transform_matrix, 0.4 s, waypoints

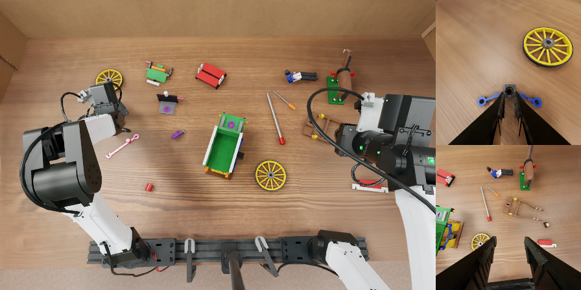R 267 -284 236, 52 -7 -85, -13 -99 0, 47. L 449 403 22, 50 47 -73, 68 -74 -1, 17. Camera 59 26 791, 32 0 -95, -2 -100 0
right matrix: 0.843 -0.125 0.523 0.267 -0.106 -0.992 -0.066 -0.284 0.527 0.000 -0.850 0.236; gripper: 0.047
left matrix: 0.543 0.675 0.499 0.449 0.484 -0.737 0.471 0.403 0.686 -0.014 -0.728 0.022; gripper: 0.017

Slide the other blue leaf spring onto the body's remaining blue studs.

left matrix: 0.570 0.711 0.411 0.434 0.613 -0.701 0.364 0.363 0.547 0.044 -0.836 0.079; gripper: 0.000
